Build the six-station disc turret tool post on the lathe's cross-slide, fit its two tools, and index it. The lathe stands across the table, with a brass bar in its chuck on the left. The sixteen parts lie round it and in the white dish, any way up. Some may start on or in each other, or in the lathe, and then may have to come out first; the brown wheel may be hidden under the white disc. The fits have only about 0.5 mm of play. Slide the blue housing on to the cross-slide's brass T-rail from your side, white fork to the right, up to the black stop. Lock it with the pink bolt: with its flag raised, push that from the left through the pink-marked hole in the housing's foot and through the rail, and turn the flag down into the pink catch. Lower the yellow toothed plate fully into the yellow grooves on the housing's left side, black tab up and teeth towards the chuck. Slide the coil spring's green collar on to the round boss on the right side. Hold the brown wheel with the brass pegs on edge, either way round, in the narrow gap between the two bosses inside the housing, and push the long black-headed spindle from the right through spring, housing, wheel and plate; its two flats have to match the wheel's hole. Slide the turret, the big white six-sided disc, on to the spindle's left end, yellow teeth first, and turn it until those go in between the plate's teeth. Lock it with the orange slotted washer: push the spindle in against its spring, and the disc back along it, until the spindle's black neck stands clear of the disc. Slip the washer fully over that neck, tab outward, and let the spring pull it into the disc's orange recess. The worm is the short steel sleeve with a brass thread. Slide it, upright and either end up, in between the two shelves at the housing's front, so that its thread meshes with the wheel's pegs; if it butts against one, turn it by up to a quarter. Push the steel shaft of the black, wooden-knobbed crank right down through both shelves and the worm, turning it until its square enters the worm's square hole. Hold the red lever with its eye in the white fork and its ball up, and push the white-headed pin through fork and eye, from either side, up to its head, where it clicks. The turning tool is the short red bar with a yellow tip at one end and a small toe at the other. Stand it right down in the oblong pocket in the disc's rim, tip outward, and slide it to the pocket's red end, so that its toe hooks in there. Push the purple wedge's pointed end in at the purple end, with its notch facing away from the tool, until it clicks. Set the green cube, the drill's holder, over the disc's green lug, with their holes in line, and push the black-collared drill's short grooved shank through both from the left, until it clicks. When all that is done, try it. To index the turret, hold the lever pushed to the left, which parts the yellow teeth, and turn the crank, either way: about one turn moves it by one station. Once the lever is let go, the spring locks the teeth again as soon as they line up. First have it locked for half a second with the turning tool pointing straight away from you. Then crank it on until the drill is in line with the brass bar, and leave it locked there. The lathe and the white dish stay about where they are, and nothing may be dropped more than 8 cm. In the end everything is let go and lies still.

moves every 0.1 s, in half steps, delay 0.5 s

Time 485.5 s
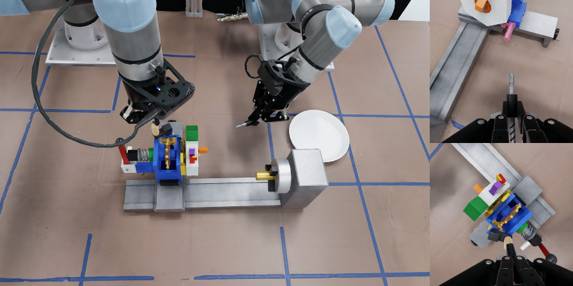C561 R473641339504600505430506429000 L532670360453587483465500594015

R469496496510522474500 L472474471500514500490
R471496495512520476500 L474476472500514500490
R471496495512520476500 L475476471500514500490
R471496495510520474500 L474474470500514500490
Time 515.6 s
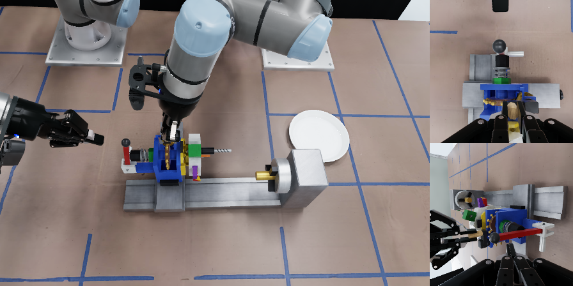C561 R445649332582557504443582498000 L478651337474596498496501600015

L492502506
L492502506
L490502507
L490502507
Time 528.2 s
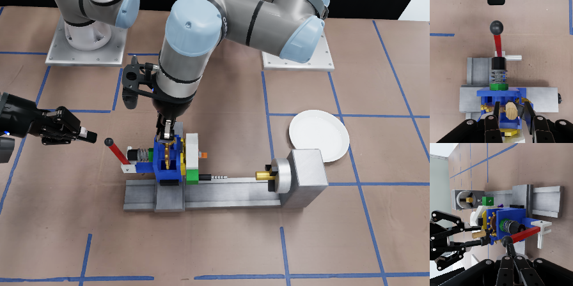C561 R441646332582557503443582498007 L475652338474597499496500600034

R463474498 L500454500500500500506
R463474498 L500452500500500500506
R463474498 L500450500500500500506
R465476497 L500452500500500500506
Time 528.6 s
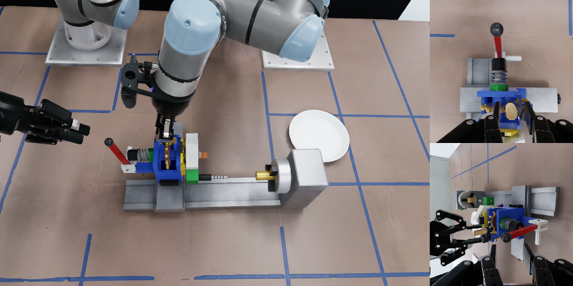C561 R437643332582557503443582498040 L475650338474597499496500600034

R473482498 L502454499
R482488499 L503458500
R489492499 L503460500
R494496499 L503464500
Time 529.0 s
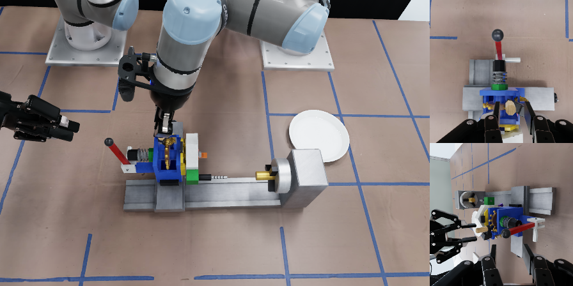C561 R432640332582557503443582498040 L475645338474597499496500600039

R497498500 L502468499
L502470499
L502476499
L502478499
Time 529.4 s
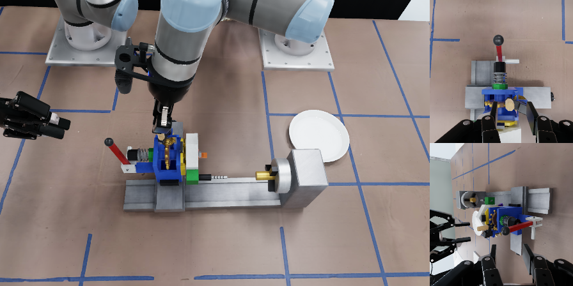C561 R429638332582557503443582498040 L475640338474597499496500600040

L502478499
L502480499
L502480499
L500482500
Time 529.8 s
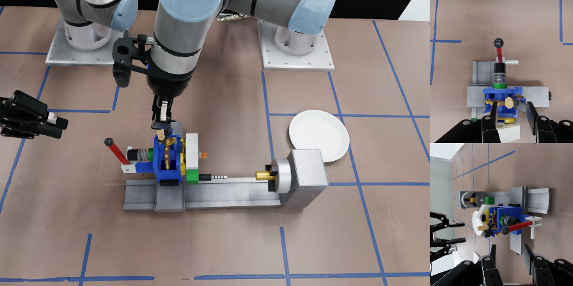C561 R429638331582557503443582498040 L475636338474597499496500600040

L501484502
L503486500
L501486502
L502488499
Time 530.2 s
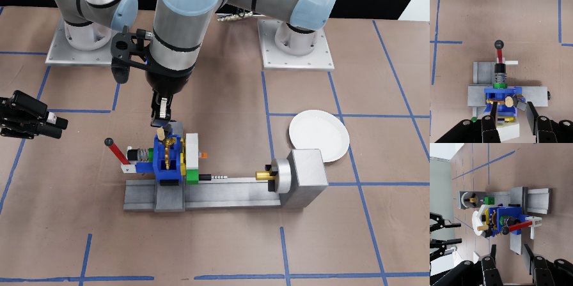C561 R429638331582557503443582498040 L475634338474597499496500600040

L502488499
L502488499
L502488499
L502488499
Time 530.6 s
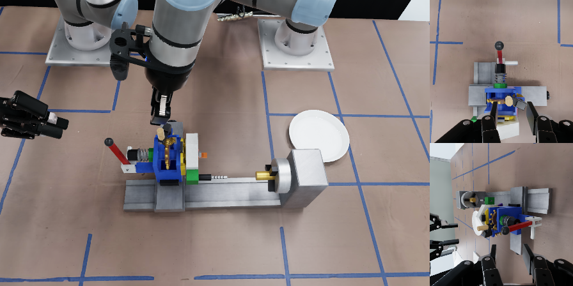C561 R429638331582557503443582498040 L475633338474597499496500600040

L502488499
L500490500
L501490502
L501490502
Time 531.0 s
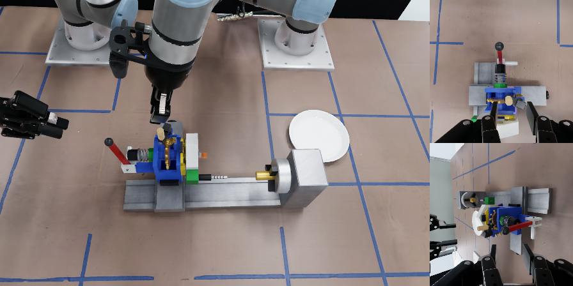C561 R429638331582557503443582498040 L475632338474597499496500600040

L501490502
L502492499
L502494499
L502494499
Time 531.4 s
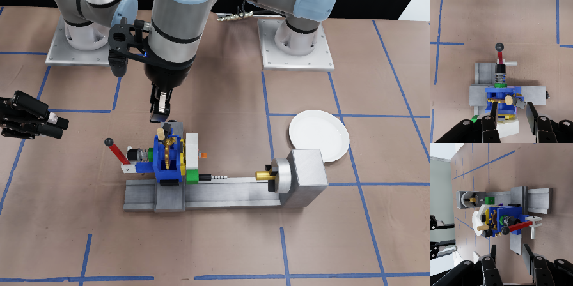C561 R429638332582557503443582498040 L475631338474597499496500600040

L502496499
hold
hold
hold
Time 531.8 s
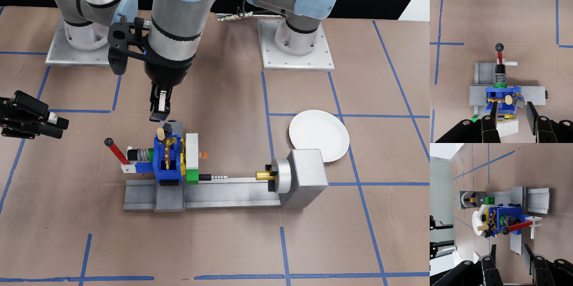C561 R429638332582557503443582498040 L475630338474597499496500600040

hold
hold
hold
hold
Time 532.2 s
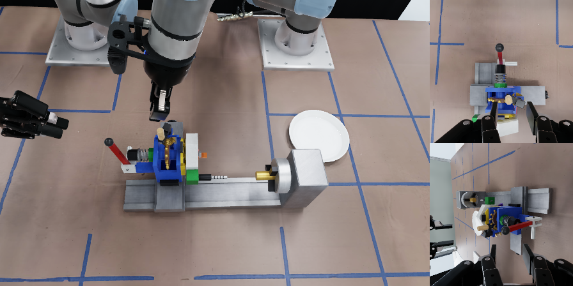C561 R429638331582557503443582498040 L475629338474597499496500600040

hold
hold
hold
hold
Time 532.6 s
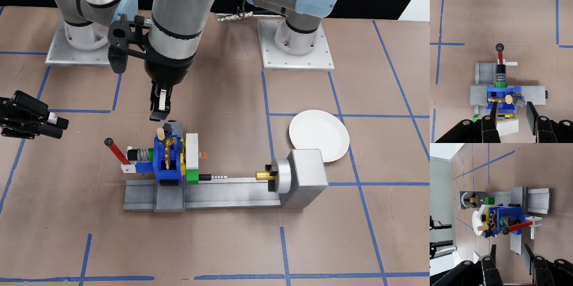C561 R429638331582557503443582498040 L475629338474597499496500600040

hold
hold
hold
hold
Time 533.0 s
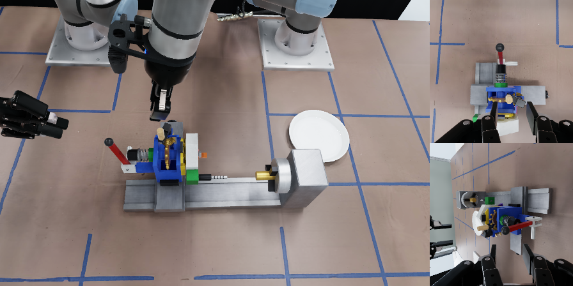C561 R429638331582557503443582498040 L475629338474597499496500600040

done
